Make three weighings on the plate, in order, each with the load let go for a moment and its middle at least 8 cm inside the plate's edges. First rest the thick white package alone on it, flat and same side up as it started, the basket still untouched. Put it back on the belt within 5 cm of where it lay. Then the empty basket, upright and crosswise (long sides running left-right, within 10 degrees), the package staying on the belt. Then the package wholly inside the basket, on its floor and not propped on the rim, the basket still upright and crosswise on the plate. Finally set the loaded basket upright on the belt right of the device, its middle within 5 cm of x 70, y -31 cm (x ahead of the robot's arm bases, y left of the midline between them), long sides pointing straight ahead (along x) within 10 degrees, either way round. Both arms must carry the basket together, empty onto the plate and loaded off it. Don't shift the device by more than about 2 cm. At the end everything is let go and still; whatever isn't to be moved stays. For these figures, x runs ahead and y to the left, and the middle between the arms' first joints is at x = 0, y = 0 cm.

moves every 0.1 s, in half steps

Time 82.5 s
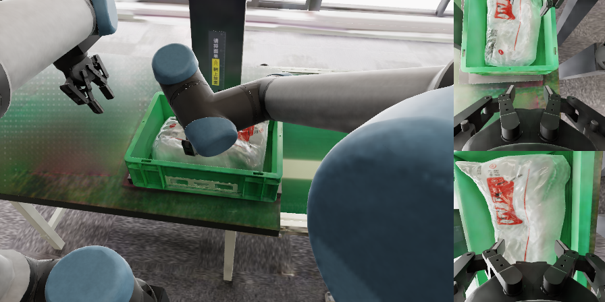C547 R486632388509593535479536409085 L426613394531595494484499401050

R568438583480490516487 L603554418511496561500
R590450613476488520487 L612560412512496564500
R607462638472486522483 L617562408512496564500
R619470653468486525485 L621564406512498564500
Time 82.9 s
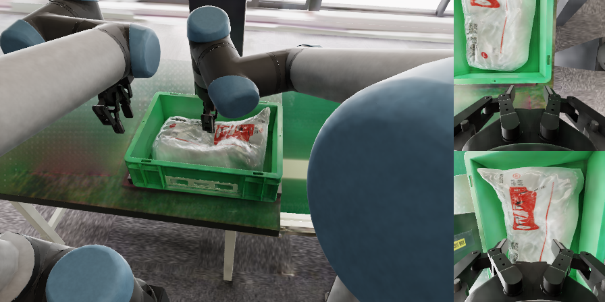C547 R495625401501597526481526405073 L440620383505600498486498401050

R625482661467486526482 L612560412510498559500
R628492665465486525485 L604554417509498553500
R619508653468488525485 L582544433509500541500
R610522640470488521488 L563534448508500533500
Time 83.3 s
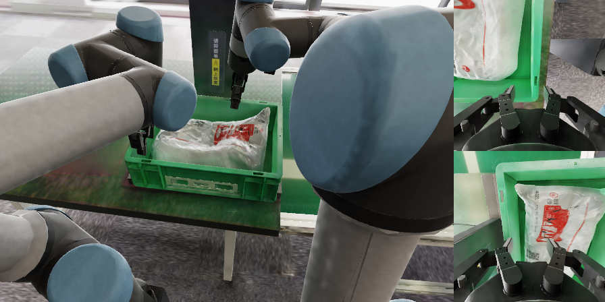C547 R510624420490599512485510402058 L452627373483599501487499401050

R586530608478492517491 L542522467506500520500
R567536582483494513494 L524512480504500512500
R543528553489496510500 L514506490503500507500
R524520529494498506500 L506504494
